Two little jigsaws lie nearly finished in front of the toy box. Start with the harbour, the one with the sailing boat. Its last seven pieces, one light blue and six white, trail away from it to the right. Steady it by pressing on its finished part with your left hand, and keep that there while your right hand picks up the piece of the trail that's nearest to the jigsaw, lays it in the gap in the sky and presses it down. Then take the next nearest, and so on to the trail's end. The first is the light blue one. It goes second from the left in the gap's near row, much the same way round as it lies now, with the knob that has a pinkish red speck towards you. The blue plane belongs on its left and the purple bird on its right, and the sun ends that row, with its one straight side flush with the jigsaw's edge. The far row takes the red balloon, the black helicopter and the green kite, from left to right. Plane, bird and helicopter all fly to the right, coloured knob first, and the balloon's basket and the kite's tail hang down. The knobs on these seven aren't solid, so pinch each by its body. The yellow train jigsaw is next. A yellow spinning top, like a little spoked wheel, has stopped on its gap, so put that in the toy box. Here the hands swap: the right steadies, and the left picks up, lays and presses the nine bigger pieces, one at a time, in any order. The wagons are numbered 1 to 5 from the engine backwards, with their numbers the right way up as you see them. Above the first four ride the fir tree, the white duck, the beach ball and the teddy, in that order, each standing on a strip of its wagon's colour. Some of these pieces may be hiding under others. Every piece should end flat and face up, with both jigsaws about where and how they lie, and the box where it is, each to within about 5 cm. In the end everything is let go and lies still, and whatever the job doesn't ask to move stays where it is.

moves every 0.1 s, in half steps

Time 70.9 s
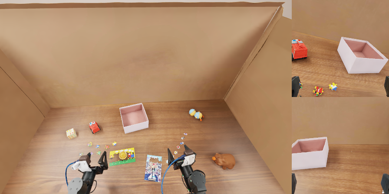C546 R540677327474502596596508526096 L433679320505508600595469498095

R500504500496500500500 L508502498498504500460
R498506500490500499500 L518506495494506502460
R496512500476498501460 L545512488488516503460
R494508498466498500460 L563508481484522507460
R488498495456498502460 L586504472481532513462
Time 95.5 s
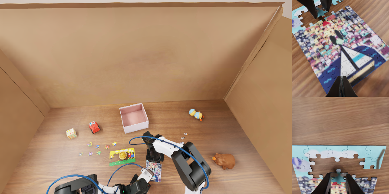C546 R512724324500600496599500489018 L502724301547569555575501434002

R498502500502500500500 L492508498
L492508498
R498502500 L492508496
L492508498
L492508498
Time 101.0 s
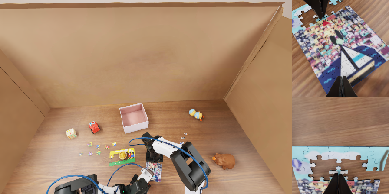C546 R511725324500600497599499489002 L502724301547569555575501434002

R504518494494500498500 L494508496
R500498502500500502500 L494508498
R496480508506500506500 L492508498
R493474510508500506500 L492508496
R491468514512500509500 L492508496
R491468514510500509500 L492508498
R493472512510500509500 L494508498
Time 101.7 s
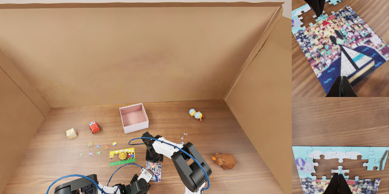C546 R511724324499600499599501489002 L502724301547569555575501434002

R496478508508500506500 L492508496
R496478508506500506500 L492508496
R496480506506500504500 L492508496
R496480506506500504500 L492508496
R498484506504500504500 L494508498
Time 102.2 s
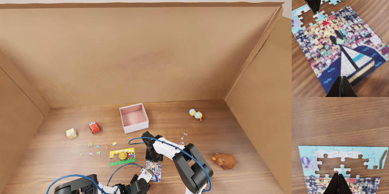C546 R510722325497600501599503489002 L502724301547569555575501434002

R498490502 L492508496
L492508496
L492508496
L492508496
L494508498
L492508496
R502490502500498500500 L492508496
R504480502500496500500 L492508496
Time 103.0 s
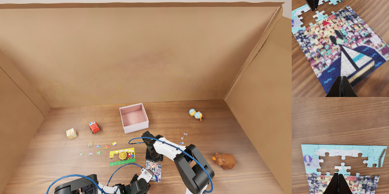C546 R510721325497600502599503489002 L502724301547569555575501434002

R520468507502472500529 L492508496
R531458518502450500529 L494508498
R553460527504426498514 L494508498
R564466533504408498500 L492508496
R576478532502398498500 L492508496
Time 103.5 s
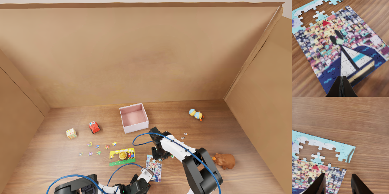C546 R519715326499600499599502515030 L502724301547569555575501434002

R581486530500390498500 L492508496
R583500528500388498500 L494508498
R581510526498386498500 L492508498
R569524518498398498500 L492508496
R558536511496408498500 L492508496
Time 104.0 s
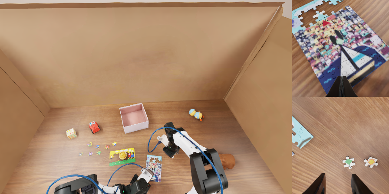C546 R538714333499600500570500572030 L502724301547569555575501434002

R536544502496436498500 L492508496
R522550491490460495500 L492508496
R511542487490478497500 L492508496
R509532486490488497500 L492508496
R509526486492494498500 L492508496
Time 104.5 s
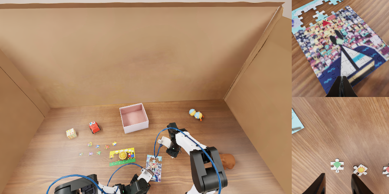C546 R541718334500600500553500585030 L502724301547569555575501434002

R507524488492496498500 L492508496
R507524488492498498500 L492508496
R507524488492498498500 L492508496
R507520488492500498500 L492508498
R504512494 L492508496
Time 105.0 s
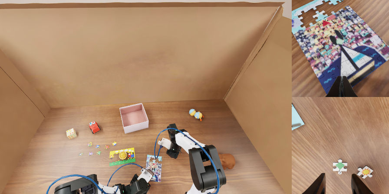C546 R542720332500600497552502585030 L502724301547569555575501434002

R502504498 L492508496
L492508496
L494508498
L494508498
L492508496
R502510500 L492510496
R504516500 L492508496
R506518498 L492508496
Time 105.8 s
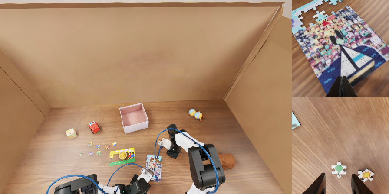C546 R542722332500600497553502585030 L502724301547569555575501434002

R504516496 L492508496
R504516498 L492508496
R502512498 L492508496
R502510496 L492508496
R500506498 L492508496
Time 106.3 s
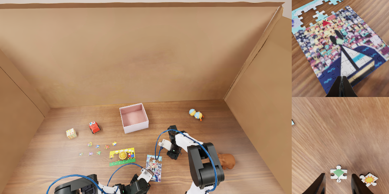C546 R543725332500600497553503585030 L502724301547569555575501434002

R500506498 L492508496
R500508498 L494508498
R500512496 L494508498
R500510496 L492508496
R500506496 L492508496
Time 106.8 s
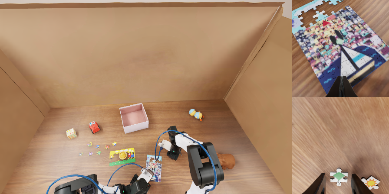C546 R543726332500600497553502585030 L502724301547569555575501434002

R500504498 L492508498
R500504498 L494508498
R500504498 L492508496
R500504496 L492508496
R500504496 L492508496
R500504496 L494508498
R500504498 L494508498
R500504496 L492508496
R500504496 L492508496
R500504498 L492508496
R500504498 L492508496
R500504498498500500486 L494508498
R500504498498500500487 L492508498
R502504500498500498493 L492508496
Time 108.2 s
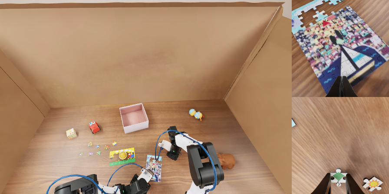C546 R542726331499600496553504585018 L502724301547569555575501434002

R504504502 L492508496
R504504502 L492508496
R504504502 L494508498
R502490508504500498500 L494508496
R501478514510500501500 L492508496
R497466514510508501500 L492508496
R493456512510516501500 L494508498
R473444511508544504500 L492508498
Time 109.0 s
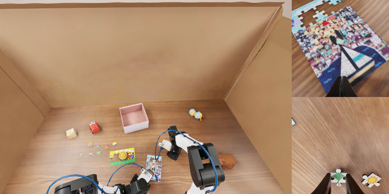C546 R543725331500600496556503583018 L502724301547569555575501434002

R455438510506570506500 L494508496
R437440515506588506500 L492508496
R427444516508600508500 L492508496
R421452512506606508500 L494508498
R417456508502610508500 L494508498
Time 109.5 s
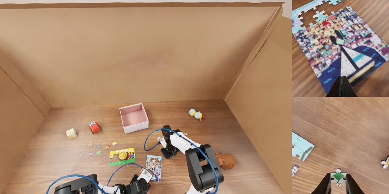C546 R533720329500600494589503545018 L502724301547569555575501434002

R416460506502608508500 L492508496
R418468504500608508500 L492508496
R430478500498586508500 L492508496
R442484499498562508500 L494508498
R456494500500538506500 L494508498
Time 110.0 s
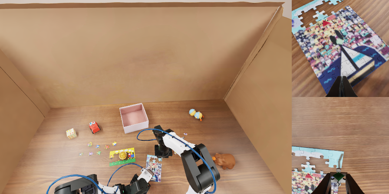C546 R523718328497600494600503497018 L502724301547569555575501434002

R464500502504522502500 L492508496
R470504502504514502500 L492508496
R476504501504508502500 L492508496
R484502497 L494506498
R488502493 L494508498
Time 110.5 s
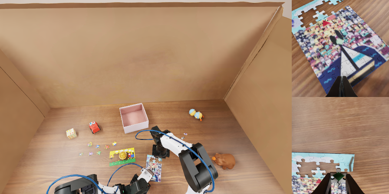C546 R519719329496600496599504490018 L502724301547569555575501434002

R490500493 L494506498
R490500493 L492508496
R488498493 L494508496
R490498493 L494508498
R492498496 L492508496
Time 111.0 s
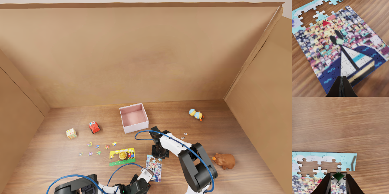C546 R519719328496600496599504490018 L502724301547569555575501434002

R496498498 L492508496
R496498498 L492508496
R496498498 L494508498
L494508498
L492508496
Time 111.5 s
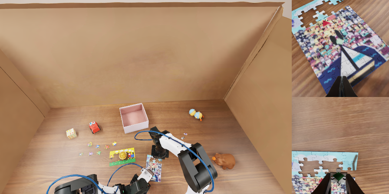C546 R518719328496600496599504489018 L502724301547569555575501434002

L492508496
L492508496
L494508496
R498504500500502498500 L494508498
R494512498 L492508498
R494516498500502496500 L492508496
R496520498 L492508496
R500522498502502494500 L492508496
R500520498502502494500 L494508498
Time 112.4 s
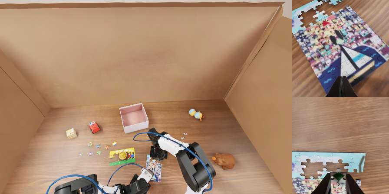C546 R516722327496600496599503489018 L502724301547569555575501434002

R502518500502502494500 L494508498
R504516502502502494500 L492508496
R506514502502502494500 L492508496
R506512502502500494500 L492508496
R508510502502500494500 L494508496
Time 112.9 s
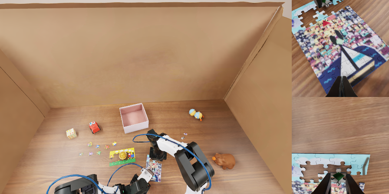C546 R516723326497600497599503488018 L502724301547569555575501434002

R508510502502500494500 L494508496
R508508502502500494500 L494508496
R506508504 L494508498
R506508504 L494508498
R506506502 L492508496
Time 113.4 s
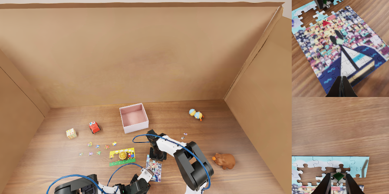C546 R516724327499600497599501489018 L502724301547569555575501434002

R504502502 L492508496
L492508496
L494508496
L494508496
L494508496
L494508496
L494508496
L492508496
L492508496
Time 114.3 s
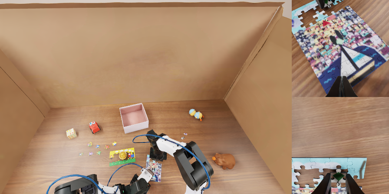C546 R517724327500600498599500489018 L502724301547569555575501434002

R500500500500500500507 L492508496
R500500500500500500507 L492508496
L494508496
L494508496
R498494502502500502500 L494508498
R498488504504500502500 L494508498
R498488504 L492508496
R498488504 L492508496
R498488504 L494508496
R498488504 L494508498
R498488504 L494508496
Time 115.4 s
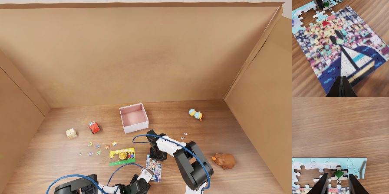C546 R516724327500600498599500489024 L502724301547569555575501434002

R498488504 L492508496
R498490504 L492508496
R500494502 L492508496
L494508498
L494508496
L492508496
L492508496
L492508496
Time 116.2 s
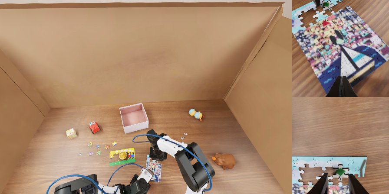C546 R516723327499600499599501489024 L502724301547569555575501434002

R500500502500500502482 L494508496
R498500502500500502482 L494508496
R500500502500500500492 L492508496
L492508496
L494508496
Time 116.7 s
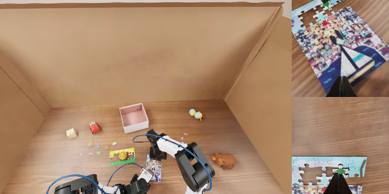C546 R516723327499600499599501489002 L502724301547569555575501434002

L492508496
L492508496
R500504498 L494508496
R500508496498500500500 L494508496
R502512494 L494508496
R504516492494500498500 L494508496
R505520490494500498500 L494508496
R507522488492500496500 L494508496
R507526486490500495500 L494508498
R507530486490500495500 L494508496
R507530486490500495500 L492508496
R507526486490500495500 L492508496
R507524488492500496500 L494508498
